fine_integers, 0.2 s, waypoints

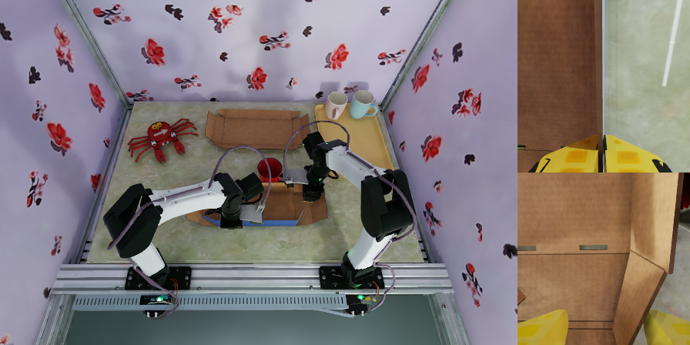R 282 -176 58, -2 19 -98, 100 0 -2, 49. L 171 72 53, 4 0 -100, -100 0 -4, 2. Camera -174 2 949, 51 -1 -86, -1 -100 1
28220,-17588,5802,-21133,-21135,-1739,4913,17130,7238,5338,-22093,21998,-419,236

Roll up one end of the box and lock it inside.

25952,-17232,5471,-21106,-21110,-2042,3077,16852,7541,3938,-22139,21919,-68,0
